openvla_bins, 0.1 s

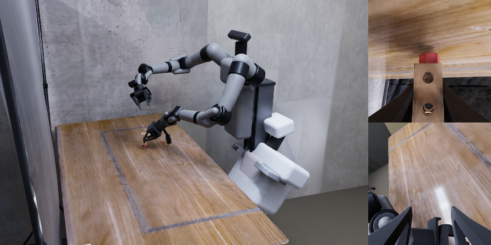R -206 -86 1935, 27 74 -61, -90 42 11, 44. L -209 86 2025, -74 63 23, 0 35 -94, 29. Camera 831, 0 -94 -34

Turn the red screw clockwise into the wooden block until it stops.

128 128 128 128 128 128 126 128 129 128 128 128 128 0
